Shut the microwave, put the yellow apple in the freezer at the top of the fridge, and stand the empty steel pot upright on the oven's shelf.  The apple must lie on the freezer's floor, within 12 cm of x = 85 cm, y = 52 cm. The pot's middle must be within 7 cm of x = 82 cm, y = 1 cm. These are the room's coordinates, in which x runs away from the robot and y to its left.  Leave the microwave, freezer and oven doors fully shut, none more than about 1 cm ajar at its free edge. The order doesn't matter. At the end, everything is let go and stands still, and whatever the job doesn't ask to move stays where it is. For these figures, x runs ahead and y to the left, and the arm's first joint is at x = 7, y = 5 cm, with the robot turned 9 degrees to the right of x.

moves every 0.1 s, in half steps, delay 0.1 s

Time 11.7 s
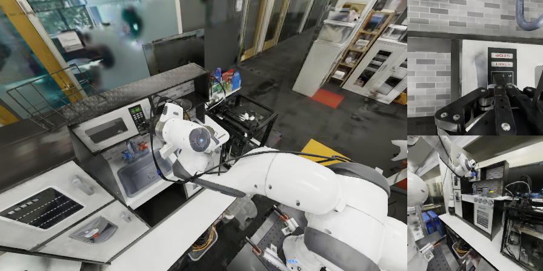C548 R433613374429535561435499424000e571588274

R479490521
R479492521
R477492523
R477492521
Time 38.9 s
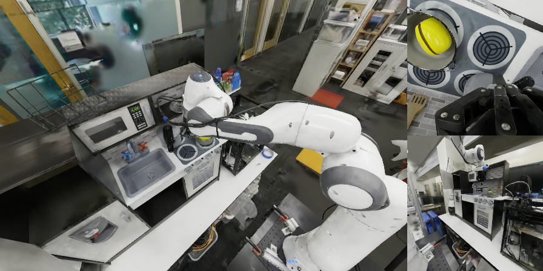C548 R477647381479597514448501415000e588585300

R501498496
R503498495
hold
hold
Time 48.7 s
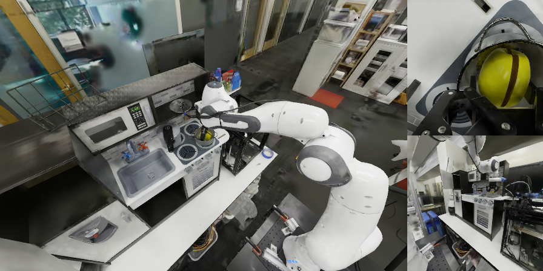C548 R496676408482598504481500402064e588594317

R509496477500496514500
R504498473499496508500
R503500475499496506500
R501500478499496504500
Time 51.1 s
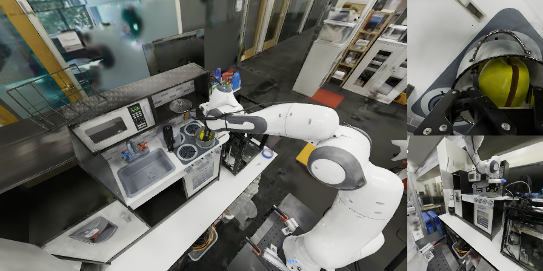C548 R497677405474597504482499402058e592590313

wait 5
R498480502
R498460502
R498424500
R498388498
R480364474501504504490
R463356451501506506490
R435378412503512510490
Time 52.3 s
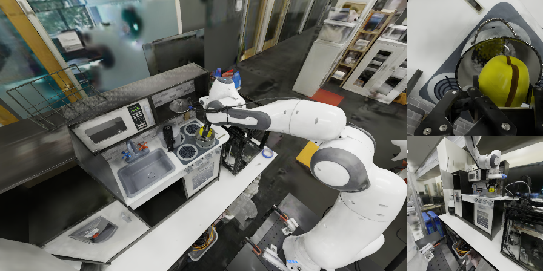C548 R496664404473596504482499402058e592588310

R415402383504518512490
R404424362504522514490
R403436354506524515490
R407442356506526515490
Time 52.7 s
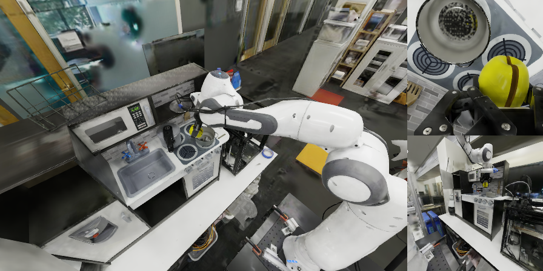C548 R482650388467594507477499403058e592584301

R412442359506526517490
R414444361506526517490
R414446365509524519490
R412452365511522519490
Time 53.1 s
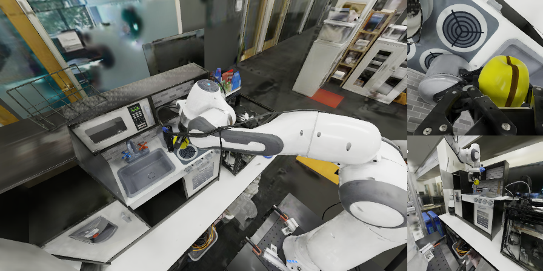C548 R465643365460591511469498405058e592581291

R413456367511520519490
R413460367513518518490
R411462367513516520490
R408466365513512520490
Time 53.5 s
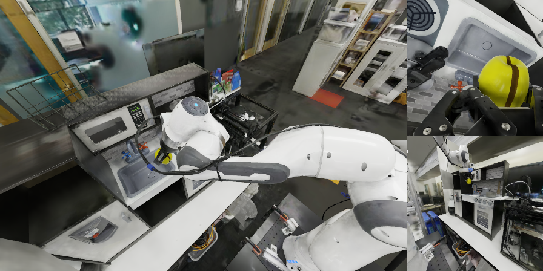C548 R450638342453586517463498407058e591580284

R406470364511510523490
R404474364512508525490
R398480363510504525490
R394486361510502525490
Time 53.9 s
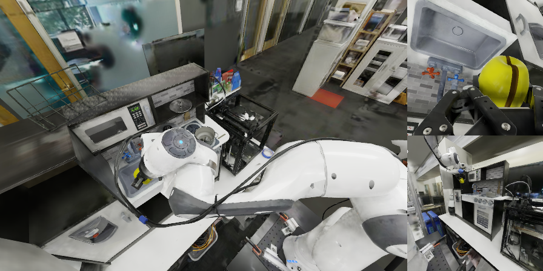C548 R437634319445580524460500408058e589580281

R389486360508500527490
R380484367508500529490
R373482374508500531490
R366488406509502533490
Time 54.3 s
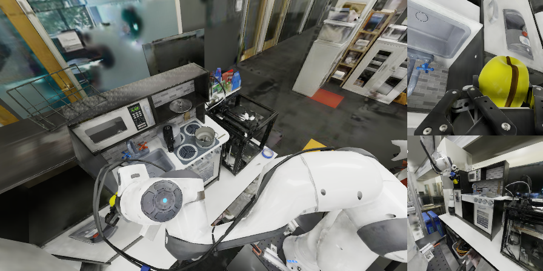C548 R423635296436572527462501407058e582583281

R359494433509504535490
R358502478509506535490
R358506510509508537490
R361508534509508535490
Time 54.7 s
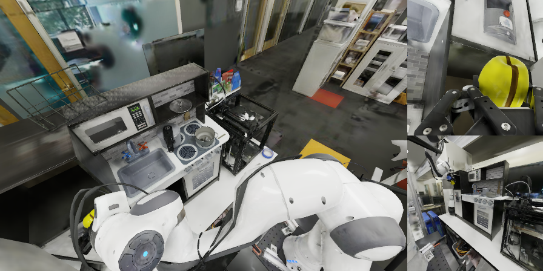C548 R408637285427561532461502408058e570589282

R365508543509508533490
R375504542506506527490
R380498539505504522490
R392492533504502518490
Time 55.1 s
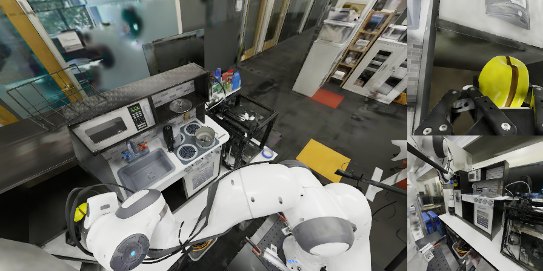C548 R392642292422551536458501409058e557599284

R399488530504502514490
R409488527506500511490
R417490526505500509490
R426492522503500508490
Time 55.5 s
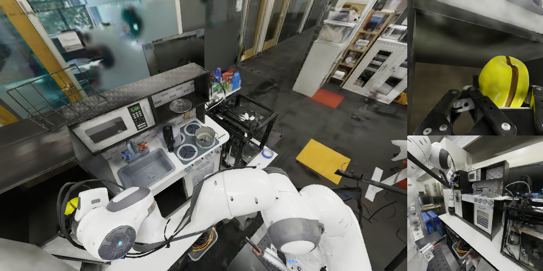C548 R381643297420548537458499409057e548610286

R434496519
R443502514
R451510511
R464516505
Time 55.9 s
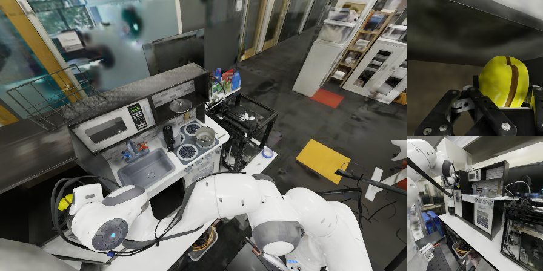C548 R374645300419546536458499409057e542620286

R474520500
R484510498
R487498496
R489488495
